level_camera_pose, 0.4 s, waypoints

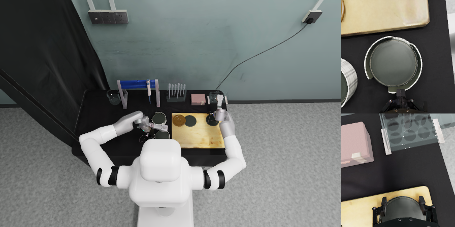R 375 1272 716, 9 85 53, 99 0 -16, 65. L -98 1285 523, 28 96 -2, -8 1 -100, 0. Camera 1329, 2 87 49, 100 -2 0
R594818429509585553599500484065 L476821381528596498492501400000

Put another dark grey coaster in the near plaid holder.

R594824431509585552599500483066
